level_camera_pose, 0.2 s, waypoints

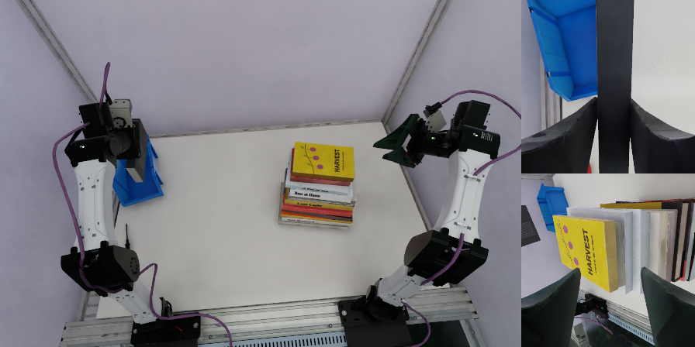R 323 638 488, -56 54 62, 63 77 -11, 56. L -392 676 529, -13 67 73, 99 10 8, 26. Camera 976, -2 84 54, 100 2 0
R581660372444554562563577489056 L402669382487567573599510508026

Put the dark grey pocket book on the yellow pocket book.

R583659370441554560562578490056 L411665381491562578598521495000
